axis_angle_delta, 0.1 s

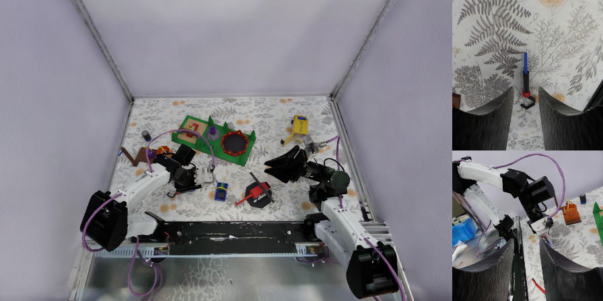R 157 -117 307, 21 94 26, 92 -11 -37, 34. L 181 196 68, 8 -27 -96, -99 -14 -5, 30. Camera -170 14 965, 51 2 -86, 0 -100 -2

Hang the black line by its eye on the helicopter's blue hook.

right position: 0.0 0.0 0.0; gripper: 3.5
left position: 0.2 -0.6 -1.6; rotation: -0.87 0.36 0.34 0.7; gripper: 3.0
